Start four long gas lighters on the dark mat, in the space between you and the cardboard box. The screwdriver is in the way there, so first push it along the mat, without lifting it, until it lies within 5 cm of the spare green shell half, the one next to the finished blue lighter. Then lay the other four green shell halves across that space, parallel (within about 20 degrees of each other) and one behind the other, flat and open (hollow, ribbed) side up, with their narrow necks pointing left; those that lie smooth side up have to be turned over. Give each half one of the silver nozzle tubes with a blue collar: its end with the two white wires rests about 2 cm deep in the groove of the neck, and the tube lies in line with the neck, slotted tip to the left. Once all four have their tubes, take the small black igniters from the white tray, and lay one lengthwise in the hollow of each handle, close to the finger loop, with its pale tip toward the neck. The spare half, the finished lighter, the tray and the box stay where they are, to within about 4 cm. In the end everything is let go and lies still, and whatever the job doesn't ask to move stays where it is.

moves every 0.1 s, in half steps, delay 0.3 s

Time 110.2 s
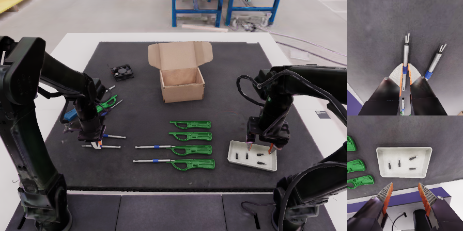C543 R563631352500600499597499476055 L433652372500600499499501600009

L500498500500500500492
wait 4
L502478503
L504458505
L507444505500516500492
L509436511503530500492
L513442507503544500492
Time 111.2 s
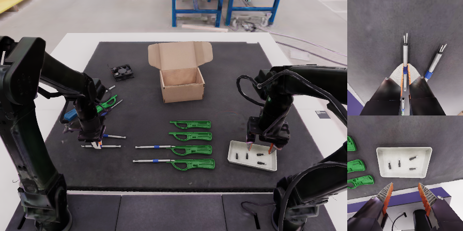C543 R563631352500600499597499476055 L433651371500600497499503600009

L518454504500554500492
L527464502500560500492
L532466505502564499492
L535468508503564500492
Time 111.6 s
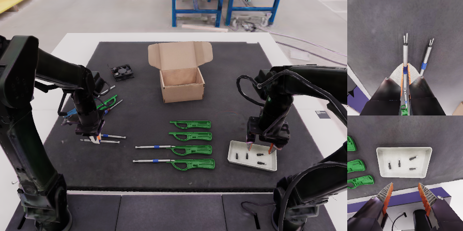C543 R563631352501600499597499476055 L434645373500600498512502599009

L536470513504564499492
L535472515504564499492
L534474514504564499492
L534478514502564499492
